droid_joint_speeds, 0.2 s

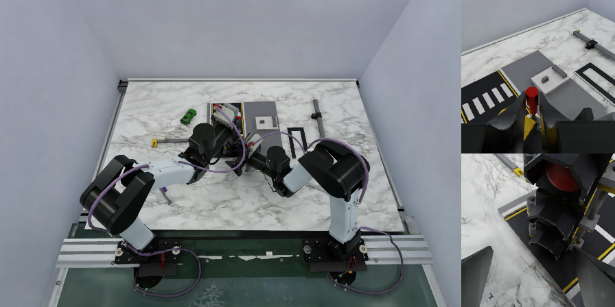R joints 38 117 35 74 -15 -4, 339 18 48, 60 79 -14, 80 -60 3, 85. L joints -39 94 44 52 -3 -1, 390 9 193, 82 -57 1, -57 -82 1, 13. Camera -108 40 840, 49 -1 -87, -1 -100 0

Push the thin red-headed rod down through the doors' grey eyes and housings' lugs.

[0.00, -0.01, -0.01, 0.00, 0.01, 0.00, 0.00, -0.02, -0.01, 0.00, -0.02, -0.04, 0.02, 1.00]
